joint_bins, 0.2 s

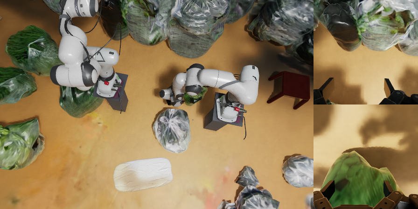R joints 89 93 -7 -83 -21 139 -13, 136 -153 119, 32 -57 -76, 87 50 -1, 88. L joints 6 -65 5 -161 1 125 7, 344 527 905, 48 0 -88, 1 -100 1, 88. Camera -595 -11 1901, 32 5 -95, 20 -98 2

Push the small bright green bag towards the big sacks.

128 128 128 127 128 131 128 255 128 128 128 128 128 128 128 254
